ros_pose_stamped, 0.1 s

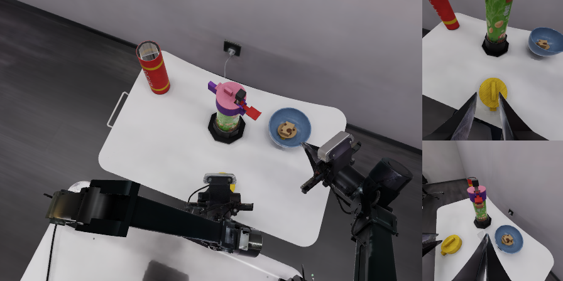R 338 -213 242, 51 79 -34, 84 -54 0, 0. L 194 -48 104, 70 23 -67, 32 -95 1, 37. Camera 75 -68 912, 28 10 -95, 34 -94 0
right_pose: {position: {x: 0.3378, y: -0.2134, z: 0.2419}, orientation: {x: -0.719, y: -0.391, z: -0.504, w: 0.277}}
right_gripper: {position: 0.0000}
left_pose: {position: {x: 0.1943, y: -0.0484, z: 0.1037}, orientation: {x: -0.903, y: -0.151, z: -0.399, w: 0.061}}
left_gripper: {position: 0.0375}

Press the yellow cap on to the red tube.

right_pose: {position: {x: 0.3379, y: -0.2135, z: 0.2418}, orientation: {x: -0.718, y: -0.391, z: -0.504, w: 0.277}}
left_pose: {position: {x: 0.1859, y: -0.0541, z: 0.0991}, orientation: {x: -0.907, y: -0.144, z: -0.390, w: 0.066}}
left_gripper: {position: 0.0363}
